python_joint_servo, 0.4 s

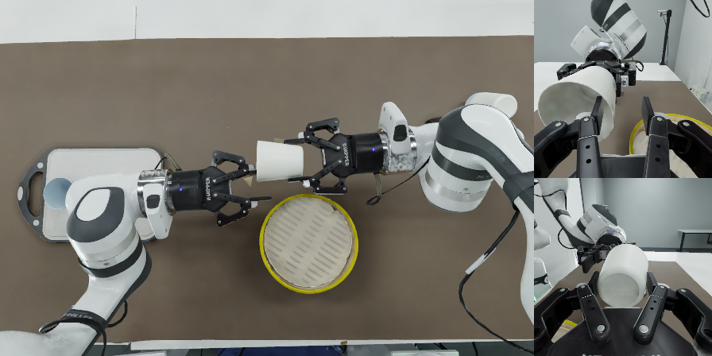R joints -3 17 17 -113 92 100 -131, 550 -21 267, -9 100 0, 100 9 -1, 67. L joints -24 4 4 -129 -103 103 135, 506 24 268, 5 -100 -1, -100 -5 0, 45. Camera 457 11 896, 10 1 -99, -2 -100 -2
right.servo_j([-0.054, 0.297, 0.289, -1.979, 1.611, 1.750, -2.282])
right.gripper.move(0.067)
left.servo_j([-0.423, 0.077, 0.076, -2.244, -1.805, 1.804, 2.354])
left.gripper.move(0.045)

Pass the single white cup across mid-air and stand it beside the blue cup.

right.servo_j([-0.053, 0.296, 0.289, -1.979, 1.610, 1.751, -2.279])
right.gripper.move(0.027)
left.servo_j([-0.433, 0.099, 0.074, -2.219, -1.838, 1.819, 2.357])
left.gripper.move(0.000)
